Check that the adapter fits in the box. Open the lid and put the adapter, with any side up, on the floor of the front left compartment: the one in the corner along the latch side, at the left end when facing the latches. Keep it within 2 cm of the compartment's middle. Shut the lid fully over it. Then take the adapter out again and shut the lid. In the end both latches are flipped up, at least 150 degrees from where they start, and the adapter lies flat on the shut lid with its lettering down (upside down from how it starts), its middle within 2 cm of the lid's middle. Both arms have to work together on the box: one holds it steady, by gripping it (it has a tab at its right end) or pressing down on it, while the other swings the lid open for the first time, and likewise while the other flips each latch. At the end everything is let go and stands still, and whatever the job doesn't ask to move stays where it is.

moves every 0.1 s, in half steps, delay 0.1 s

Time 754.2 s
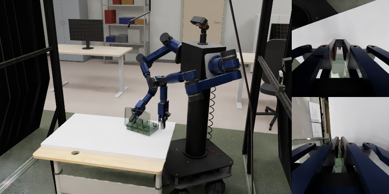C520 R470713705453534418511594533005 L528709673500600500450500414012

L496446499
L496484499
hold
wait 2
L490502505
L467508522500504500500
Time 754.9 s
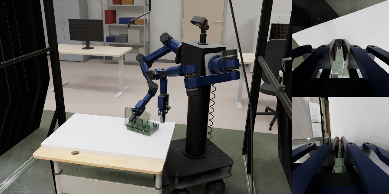C520 R470713705453534418511594533005 L527700673500600500450500413012

L443514541500508500500
L434516553500510500500
L442514549500508500500
L464510534
L486504514
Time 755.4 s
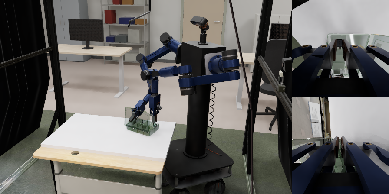C520 R470713705453534418511594533005 L513703682500600500445500417012

L497502503
hold
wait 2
L499528502
L502584501
L508596501
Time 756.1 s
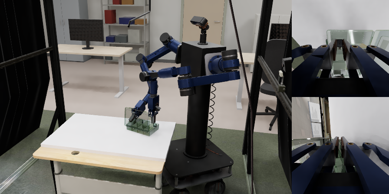C520 R470713705453534418511594533005 L512708683500600500445499417012

L510550502
L504512501
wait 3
L500502500
L500506500
L500504500500498500514
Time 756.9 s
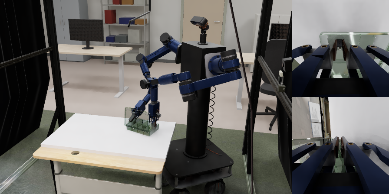C520 R470713705453534418511594533005 L513718683500600500445500417012

L500502500500498500510
L500500500500500500507
hold
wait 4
L500470500
L501438498
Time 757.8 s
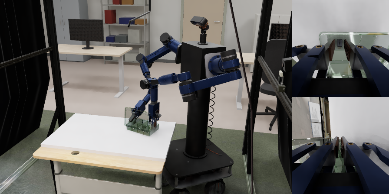C520 R470713705453534418511594533005 L513717684500600500445500417022

L496426499
L496426499
L496456499
L498488499
hold
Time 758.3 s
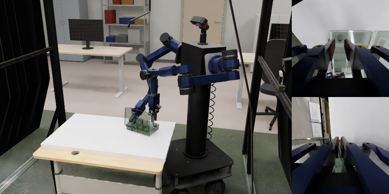C520 R470713705453534418511594533005 L513703684500600500444500417022

hold
hold
hold
L521474484505488510524
L541448468509478522524
L537438450510478525517
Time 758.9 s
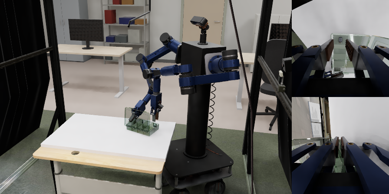C520 R470713705453534418511594533005 L516699682495600502450499413036

L529438443512478526500
L508458454508484520500
L493480468504490512500
L490488475504492508500
L489488473504492508500
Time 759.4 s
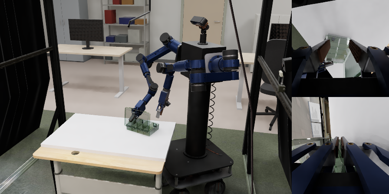C520 R470713705453534418511594533005 L520689671477597507464498407045

L488488474504492508500
L490490475504492508500
L493492483502494505500
L492494482502494505500
L486494480502494507500
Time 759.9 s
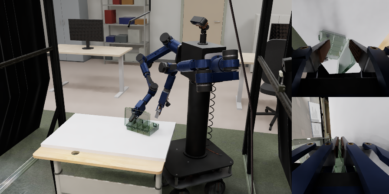C520 R470713705453534418511594533005 L517686666470595508471499404045

L485492476503492510500
L485492476504492508500
L485492476504492508500
L485492477504492508500
L489494483502494505500
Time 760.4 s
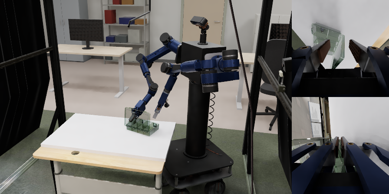C520 R470712705453534418511594533005 L513684660462592508478500402045

L485498499
L480500510
L477500515
L477500517
L477500517
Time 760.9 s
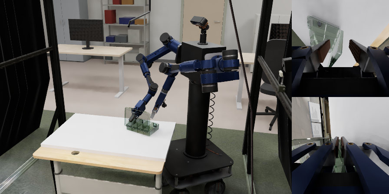C520 R470712705453534418511594533005 L508683660461592508481500402045

L475500516
L486500510
L502504513
L511508521
L513510524
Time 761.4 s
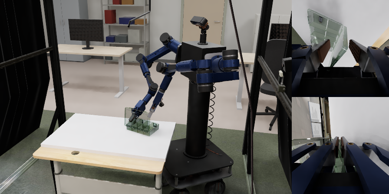C520 R470712705453534418511594533005 L505684664461592508481501402045

L508508518
L510512514
L514518516
L515518518
L516520510
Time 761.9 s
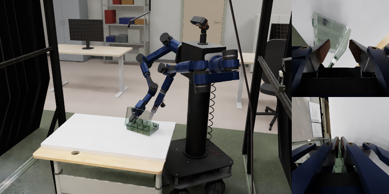C520 R470712705453534418511594533005 L508687668460591508481500402045

L519522500
L520522497
L515516499
L511518504
L512522509
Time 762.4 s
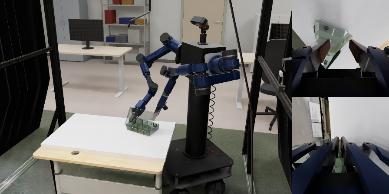C520 R470712705453534418511594533005 L512692669460591508480500402045

L515524512
L513520511
L510520512
L509522512
L510524512
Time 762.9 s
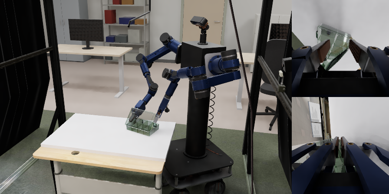C520 R470712705453534418511594533005 L515698672461591508480500402045

L510522512
L509524512
L507526511
L507526509
L506520506
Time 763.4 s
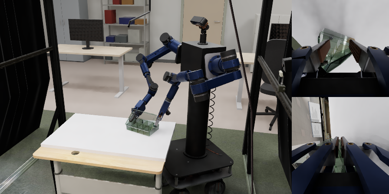C520 R470712705453534418511594533005 L517704675461591508480500402045

L506516506
L506516506
L512512502
L515508499
L513504498
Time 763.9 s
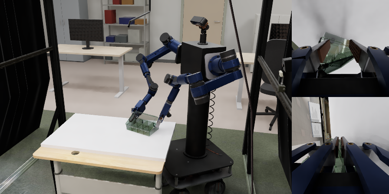C520 R470712705453534418511594533005 L519708676461592508480500402045

L511504498
L511506500
L511506500
L511504500
L510502497
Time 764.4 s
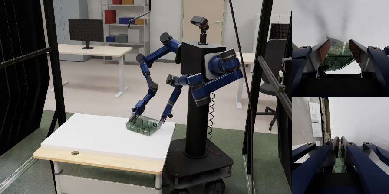C520 R470712705453534418511594533005 L522709676461592508480500402045

L508500496
L506500496
L506500496
L505500498
L502502501500512500495
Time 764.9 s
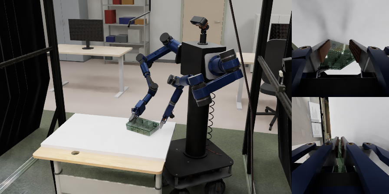C520 R470712705453534418511594533005 L523709675461592509480500402045

L501502504500522500495
L499502502500518500500
L499502502500518500500
L499502504500520500500
L499502502500520500500
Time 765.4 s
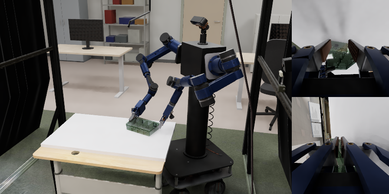C520 R470712705453534418511594533005 L523709676462591515463500407040

L500502500500512500500
L500502500500512500500
L501502504500518500500
L499502504500520500500
L499502504500520500500
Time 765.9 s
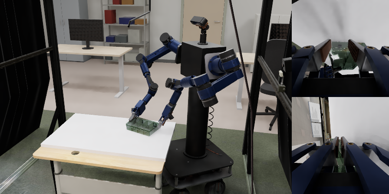C520 R470712705453534418511594533005 L524710677465591521448500415040

L499502502500520500500
L499502502500520500500
L500500500500510500500
hold
hold
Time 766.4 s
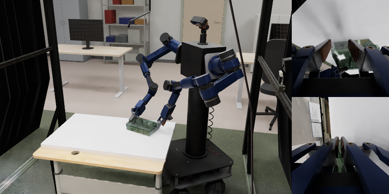C520 R470712705453534418511594533005 L523710678469591526436500423040

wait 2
L499502502
L497504503
L497504503
L497504501
L499504502
L499502502498498499500
